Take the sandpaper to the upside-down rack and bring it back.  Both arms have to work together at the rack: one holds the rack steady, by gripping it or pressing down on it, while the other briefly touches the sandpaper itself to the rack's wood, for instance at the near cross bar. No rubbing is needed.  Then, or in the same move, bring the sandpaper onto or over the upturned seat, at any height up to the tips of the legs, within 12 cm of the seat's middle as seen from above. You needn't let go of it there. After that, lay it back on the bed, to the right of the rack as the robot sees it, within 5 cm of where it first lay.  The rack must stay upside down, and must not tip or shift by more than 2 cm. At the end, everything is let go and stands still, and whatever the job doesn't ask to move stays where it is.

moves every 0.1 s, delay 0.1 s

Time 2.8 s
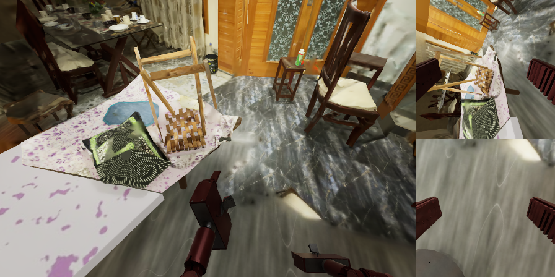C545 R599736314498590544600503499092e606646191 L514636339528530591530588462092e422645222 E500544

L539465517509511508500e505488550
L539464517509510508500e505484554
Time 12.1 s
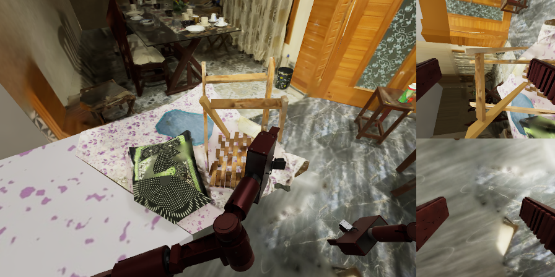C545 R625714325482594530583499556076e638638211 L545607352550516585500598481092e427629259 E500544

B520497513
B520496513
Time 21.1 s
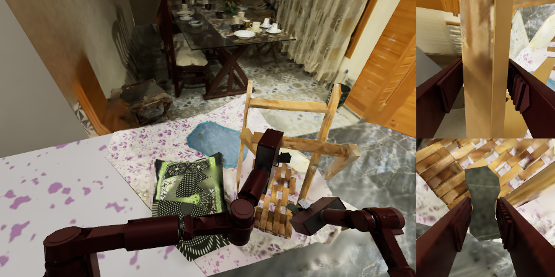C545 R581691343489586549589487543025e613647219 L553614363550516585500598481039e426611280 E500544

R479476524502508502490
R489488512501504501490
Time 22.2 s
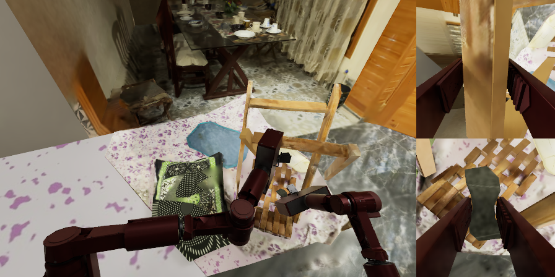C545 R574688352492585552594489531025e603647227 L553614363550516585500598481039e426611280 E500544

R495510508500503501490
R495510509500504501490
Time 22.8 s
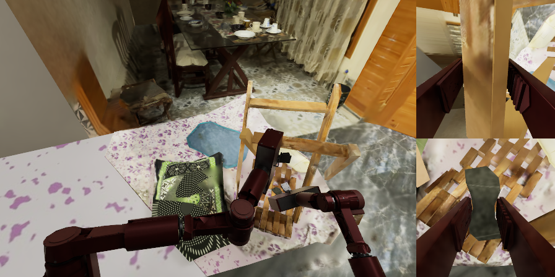C545 R572695357494584553597492524025e598647230 L553614363550516585500598481039e426611280 E500544

R495511508500504501490
R494510508500504501490
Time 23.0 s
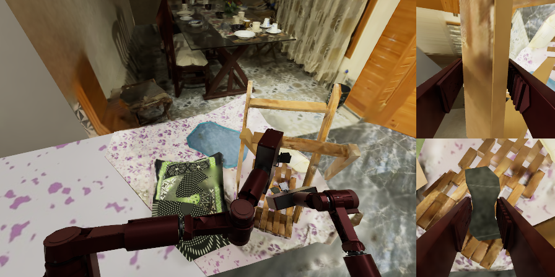C545 R571697359495584553598492521025e596647231 L553614363550516585500598481039e426611280 E500544

R495510508500504501490
R495510509500504501490
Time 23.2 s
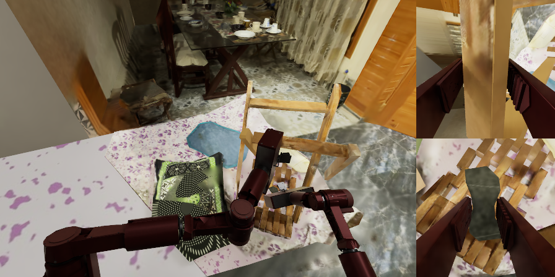C545 R570699361496584554598493518025e595647232 L553614363550516585500598481039e426611280 E500544

R495511509500505501490
R495510509500505501490
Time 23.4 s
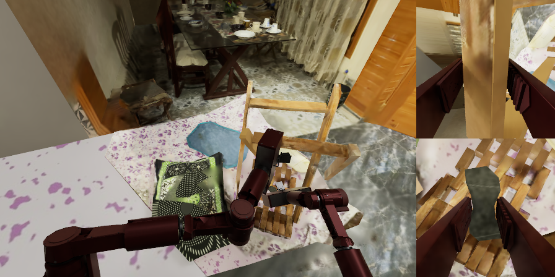C545 R569701363498584554599494514025e593646234 L553614363550516585500598481039e426611280 E500544

R495510508500504501490
R496510509500504501490
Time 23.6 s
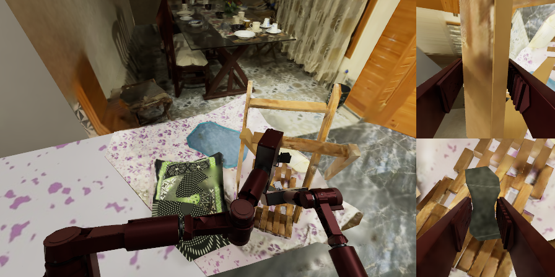C545 R568703365499584554599495511025e591646235 L553614363550516585500598481039e426611280 E500544

R497511509500504501490
R497510509500503501490
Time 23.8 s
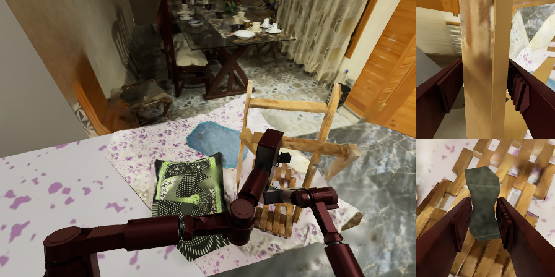C545 R567706367500584554600495508025e589645237 L553614363550516585500598481039e426611280 E500544

R497510509499503501490
R497510509499504501490
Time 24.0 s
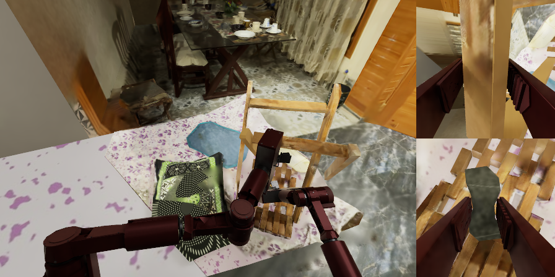C545 R566708368500585553600496506025e588644239 L553614363550516585500598481039e426611280 E500544

R497510509500504501490
R498511510500504501490
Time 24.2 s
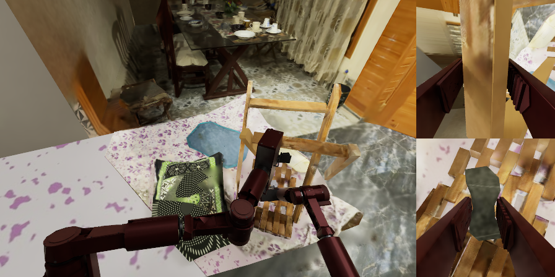C545 R566710371501585553600497503025e587644241 L553614363550516585500598481039e426611280 E500544

R499511510499503501490e488495511
R498509509499503501490e487494511
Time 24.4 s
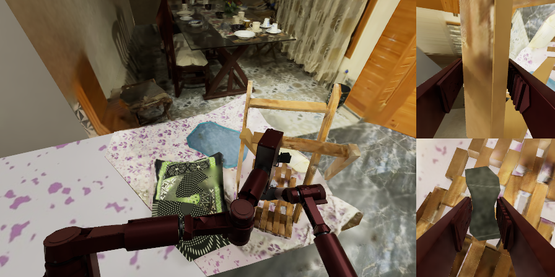C545 R566712373502585553600497500025e585643243 L553614363550516585500598481039e426611280 E500544

R497509508499504501490
R499506506
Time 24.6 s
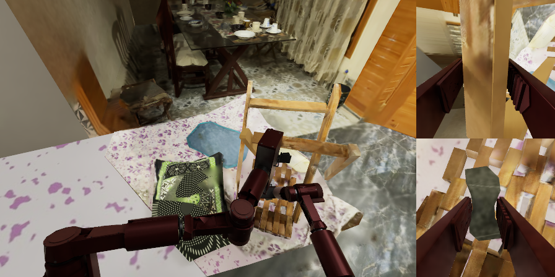C545 R566714374503585552600498497025e583641245 L553614363550516585500598481039e426611280 E500544

R500505506500502500490
R499507505
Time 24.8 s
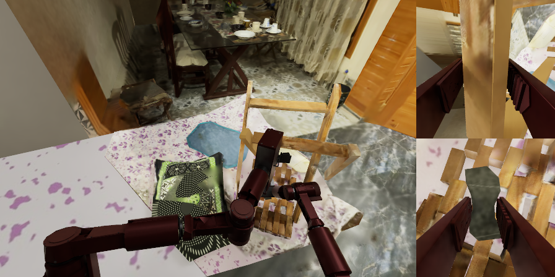C545 R566715376504585552600498495025e582641247 L553614363550516585500598481039e426611280 E500544

R499507505500502500490
R500507505500503501490
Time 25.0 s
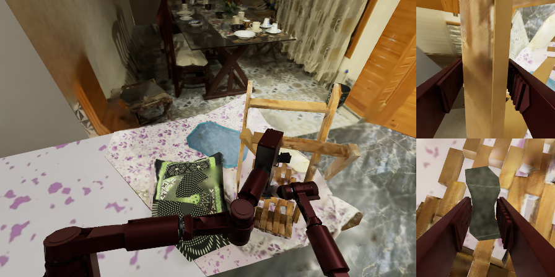C545 R565717377505585552600498494025e582640248 L553614363550516585500598481039e426611280 E500544

R499506505499503501490
R500505504e492495506
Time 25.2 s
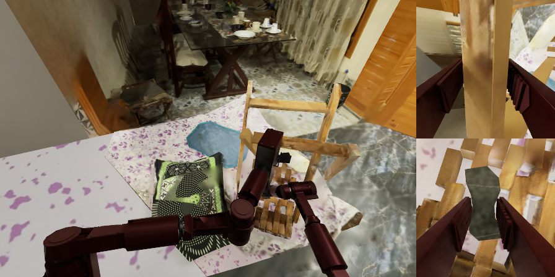C545 R565718378505586551600499492025e581639250 L553614363550516585500598481039e426611280 E500544

R500504504500501500490e492496504
R499504503500502500490
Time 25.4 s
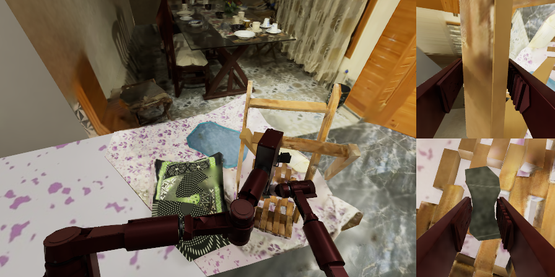C545 R566719379505586551600499491025e579638251 L553614363550516585500598481039e426611280 E500544

R499504503
R499503502
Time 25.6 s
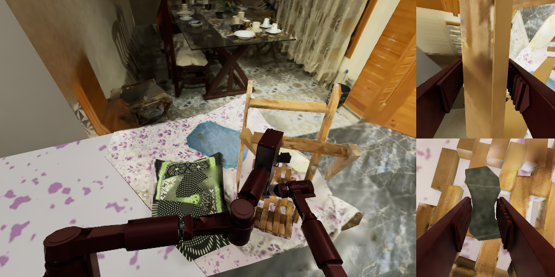C545 R565719379506586551599499490025e579638252 L553614363550516585500598481039e426611280 E500544

R500503501
R500503502
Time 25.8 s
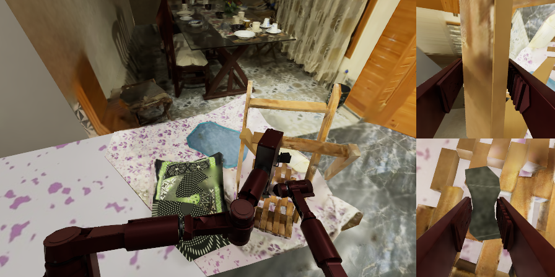C545 R565720380506586551599499490025e579637253 L553614363550516585500598481039e426611280 E500544

R500503502
R500503501
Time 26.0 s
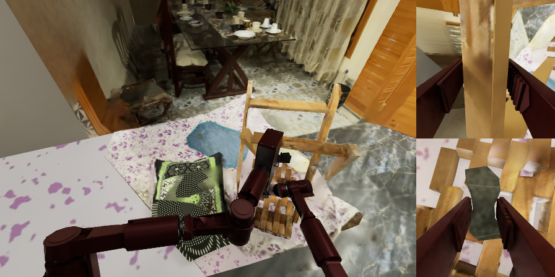C545 R565720380506586551599499490025e579637253 L553614363550516585500598481039e426611280 E500544

R500503501
R500503501
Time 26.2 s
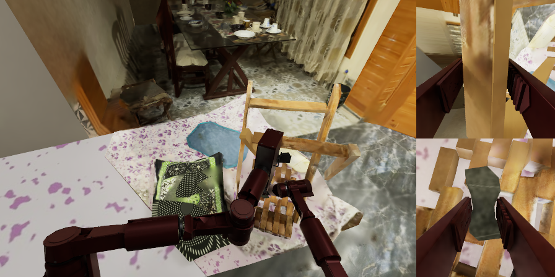C545 R565721380506586551599499490025e579637254 L553614363550516585500598481039e426611280 E500544

R501503501e494498501
R500503500e494498500
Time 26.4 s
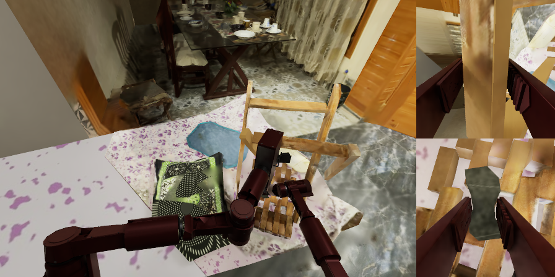C545 R566721381506586551599499489025e578636254 L553614363550516585500598481039e426611280 E500544

R499503500
R500503501
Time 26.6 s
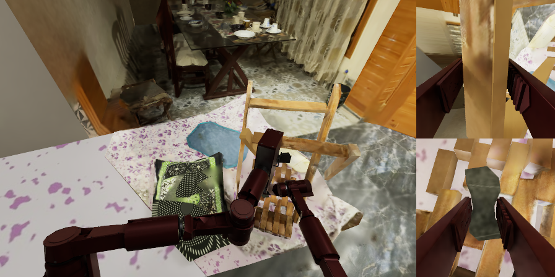C545 R566722381506586551599499489025e577636254 L553614363550516585500598481039e426611280 E500544

R500502501
R500502500
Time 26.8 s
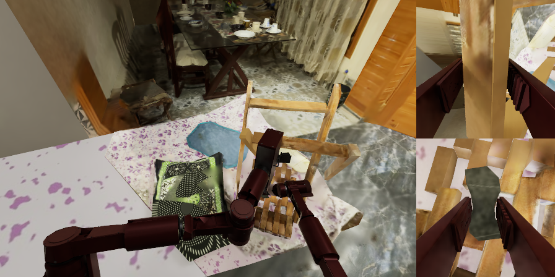C545 R565722381506586551599499490025e577636254 L553614363550516585500598481039e426611280 E500544

R500503501
R500503501
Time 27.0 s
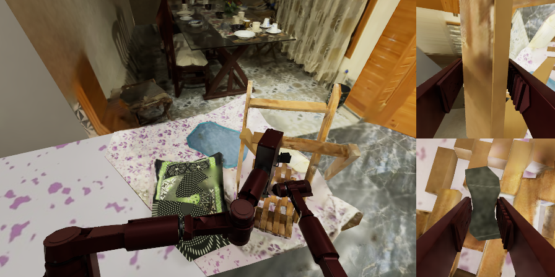C545 R565722382506585552599499490025e577636255 L553614363550516585500598481039e426611280 E500544

R500503500
hold
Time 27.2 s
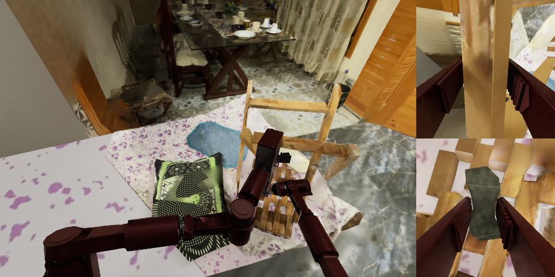C545 R565722383506585552599499490025e577635256 L553614363550516585500598481039e426611280 E500544

hold
hold
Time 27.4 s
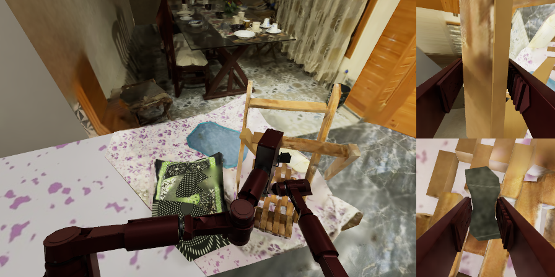C545 R565722383506585552599499490025e577635256 L553614363550516585500598481039e426611280 E500544

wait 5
R500502500
R501503500
R500503499
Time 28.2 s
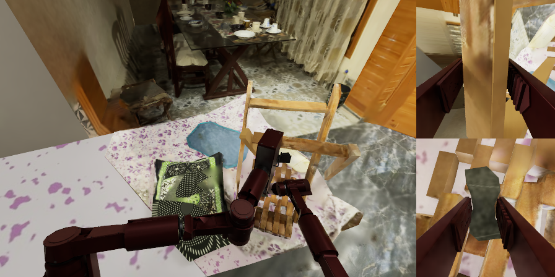C545 R565722383506585552599499490025e577635256 L553614363550516585500598481039e426611280 E500544

R500503499
R500503500
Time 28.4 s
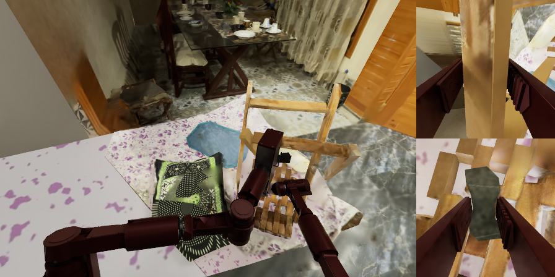C545 R565722383506585552599499490025e577635256 L553614363550516585500598481039e426611280 E500544

R500500500
R500500500
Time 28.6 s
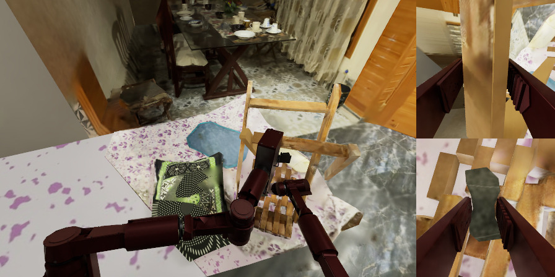C545 R565722384506585552599499490025e577635256 L553614363550516585500598481039e426611280 E500544

hold
hold
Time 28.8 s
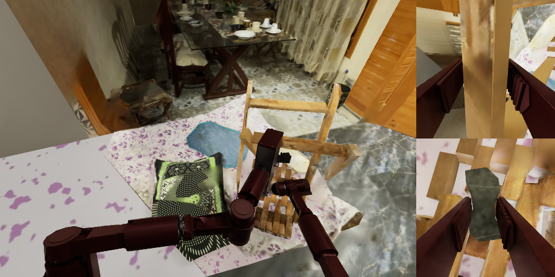C545 R565722383506585552599499490025e577635256 L553614363550516585500598481039e426611280 E500544

R500491493
R501482487
R504475474503500499490
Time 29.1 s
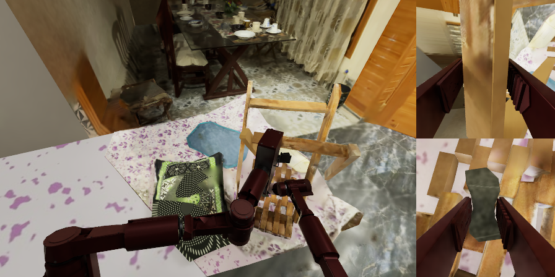C545 R566719381507585552599498489025e577638251 L553614363550516585500598481039e426611280 E500544

R506472463506500499490
R511473460505499499490
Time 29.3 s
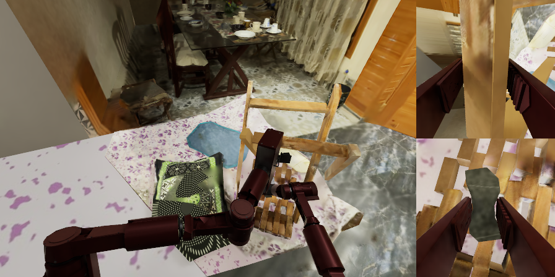C545 R568712373507583556599498489025e577642241 L553614363550516585500598481039e426611280 E500544

R515472460504498498490
R518472464503495498490
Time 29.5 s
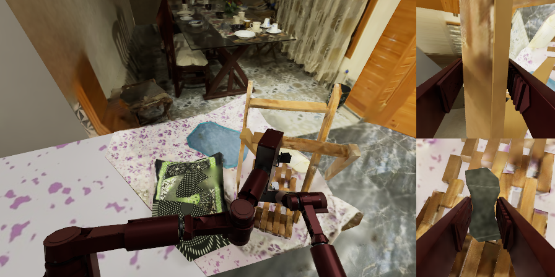C545 R569705365507581559600498491025e579645230 L553614363550516585500598481039e426611280 E500544

R523473465502492498490
R525474466501492498490
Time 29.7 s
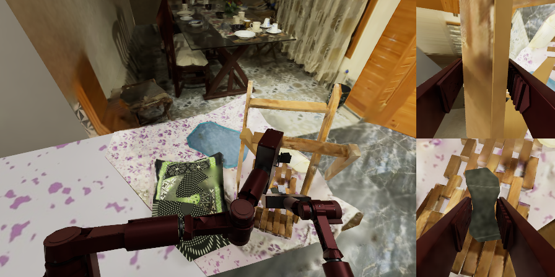C545 R574699358505580560600496497024e583647222 L553614363550516585500598481039e426611280 E500544

R526472466501493497490
R526471467501493497490
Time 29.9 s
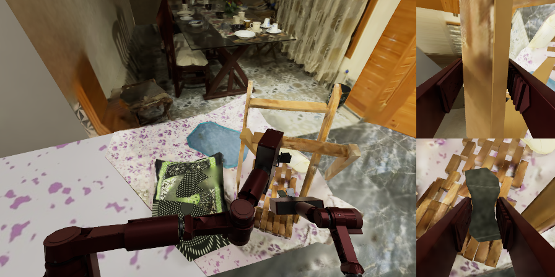C545 R579693351503579561600494503024e588649215 L553614363550516585500598481039e426611280 E500544

R526471467501492498490
R520484477500493498490
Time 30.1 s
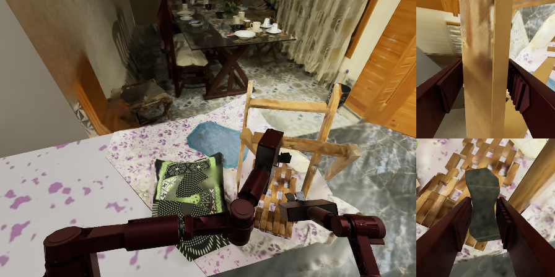C545 R584687344500579562599493509024e594649209 L553614363550516585500598481039e426611280 E500544

R513498486499493498490
R511502489499493498490
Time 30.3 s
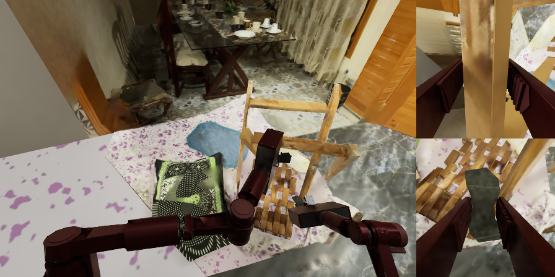C545 R587686341498579561599491514024e599649206 L553614363550516585500598481039e426611280 E500544

R510501490499493498490
R509501491499495498490
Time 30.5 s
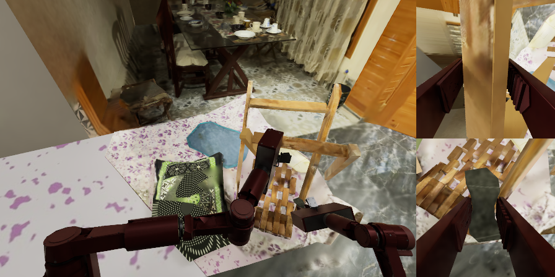C545 R588686339496580560598490520024e602649205 L553614363550516585500598481039e426611280 E500544

R508506493499494499490
R507510494498493499490
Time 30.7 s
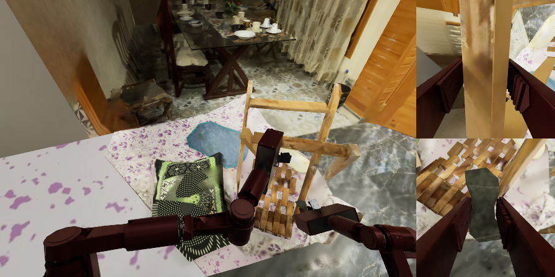C545 R590687337494580560596489524024e605648204 L553614363550516585500598481039e426611280 E500544

R509512494498493498490
R508511494498492498490
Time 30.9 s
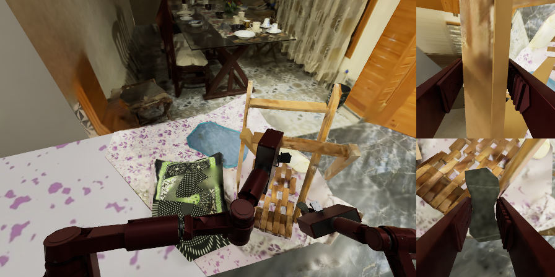C545 R592689336492581558595488529024e609648203 L553614363550516585500598481039e426611280 E500544

R506509495498494498490
R506509495499494498490
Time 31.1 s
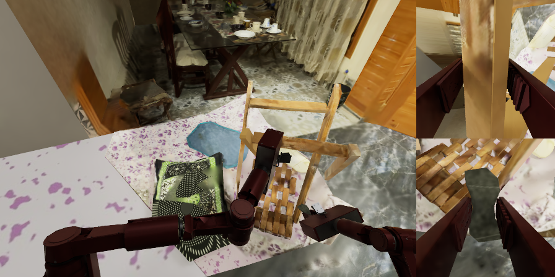C545 R593691335491582557593487534024e612647203 L553614363550516585500598481039e426611280 E500544

R507511494499493498490
R508512494498493498490
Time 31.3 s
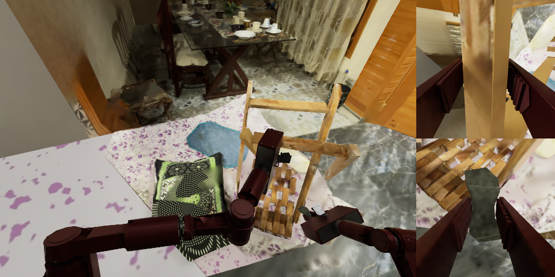C545 R595693334489582556591486539024e614646202 L553614363550516585500598481039e426611280 E500544

R508512494498493498490
R507510495498494499490
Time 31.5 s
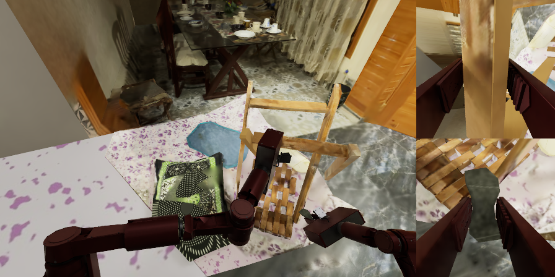C545 R596696333487584554589485544024e617646202 L553614363550516585500598481039e426611280 E500544

R507510496498494499490
R507511496498494498490
